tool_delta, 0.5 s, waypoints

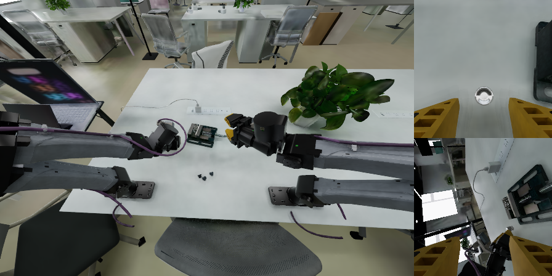R 78 360 300, -56 35 75, 15 93 -32, 46. L -194 510 334, 2 70 71, 100 1 -4, 47. Camera 554, -1 83 55, 100 2 0

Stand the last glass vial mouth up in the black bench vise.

R500500500500500500499 L493506516496499499501
